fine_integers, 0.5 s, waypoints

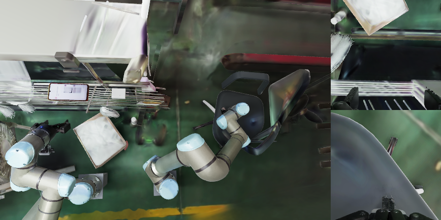R 461 -694 441, 4 -5 -100, 80 60 0, 1. L 375 311 817, 50 0 -86, 1 100 0, 87. Camera 232 -97 1800, 20 -12 -97, -3 -99 11
46089,-69367,44104,13842,27556,-454,100,37467,31062,81665,192,26129,1,8717

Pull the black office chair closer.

46306,-70132,41850,14190,27451,-332,46,37467,31063,81665,192,26129,1,8718
